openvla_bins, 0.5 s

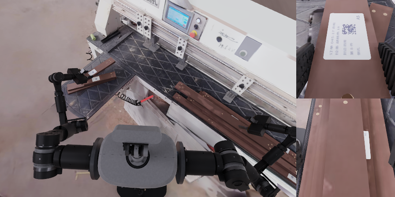R 654 162 1218, -54 -7 84, 64 -69 35, 80. L -465 -189 1400, 57 -21 79, 68 65 -32, 57. Camera 1287, 1 -45 -89

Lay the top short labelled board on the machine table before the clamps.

128 128 128 128 128 128 255 156 110 118 130 96 63 51
